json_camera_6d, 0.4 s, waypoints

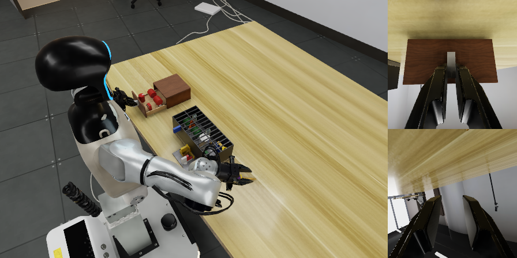R 168 143 760, 86 21 45, -3 -88 48, 27. L -252 -110 1063, 60 14 78, -55 -64 54, 8. Camera 790, 0 -65 -76
{"right": {"position": [0.168, 0.143, 0.760], "rotation": [-0.501, 0.428, 0.752, -0.033, -0.878, 0.478], "gripper": 0.027}, "left": {"position": [-0.252, -0.110, 1.063], "rotation": [-0.580, 0.754, 0.308, -0.548, -0.641, 0.538], "gripper": 0.008}}

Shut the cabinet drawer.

{"right": {"position": [0.168, 0.143, 0.760], "rotation": [-0.502, 0.428, 0.751, -0.034, -0.878, 0.478], "gripper": 0.028}, "left": {"position": [-0.213, -0.130, 1.081], "rotation": [-0.592, 0.755, 0.282, -0.555, -0.635, 0.537], "gripper": 0.000}}
